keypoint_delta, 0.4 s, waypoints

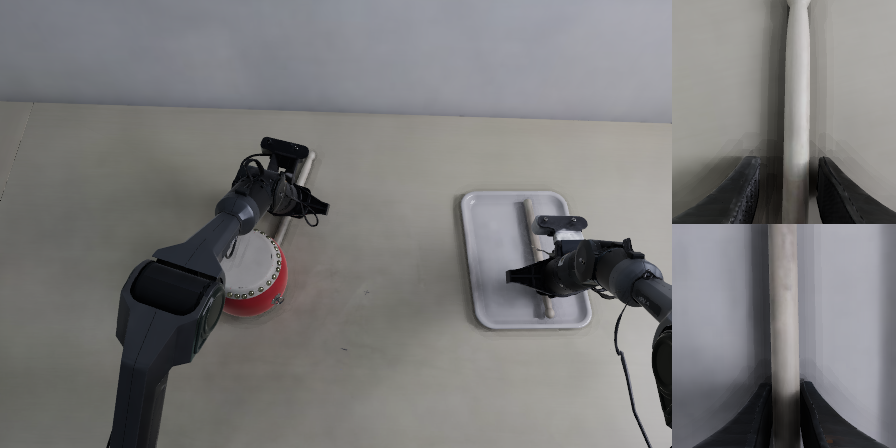R 365 927 389, -2 96 27, 100 1 1, 14. L -72 927 546, 13 89 43, 96 0 -30, 31. Camera 944, 1 88 47, 100 -1 0

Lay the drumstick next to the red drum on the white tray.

R501498499488499501509500501 L500502498470502506529502488
